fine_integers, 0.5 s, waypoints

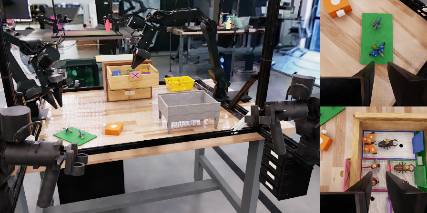R 6 -6 213, 0 47 -88, 100 -1 -1, 16. L -157 327 113, -35 -30 -89, -65 76 0, 18. Camera -1255 228 503, 90 -26 -36, -27 -96 0
642,-570,21293,-19559,-19374,-4812,1606,-15681,32727,11316,9268,-25186,2241,1819

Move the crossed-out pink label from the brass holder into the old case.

-4591,-825,22457,-19618,-19212,-4923,1644,-15678,32732,11300,9279,-25189,2252,1754
